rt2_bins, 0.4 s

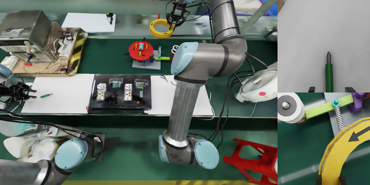R 814 -245 214, -1 2 -100, 32 95 2, 24. L 339 745 63, 13 -36 -92, -94 -35 0, 44. Camera 76 1 753, 38 0 -93, 1 -100 0

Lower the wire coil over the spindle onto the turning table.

0 127 155 139 128 128 166 254 128 128 128 128 128 128 126
